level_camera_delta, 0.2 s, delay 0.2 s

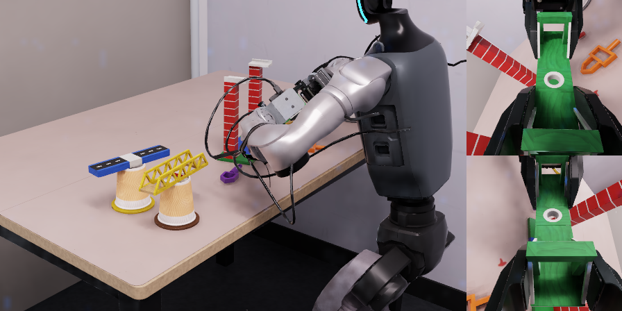R 131 456 1426, -74 40 -54, -63 -69 35, 36. L 97 460 1372, 28 21 94, 63 69 -35, 36. Camera 564, 0 37 93, 100 -1 0

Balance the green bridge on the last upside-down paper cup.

R500500498500499500488 L501500499500501500525
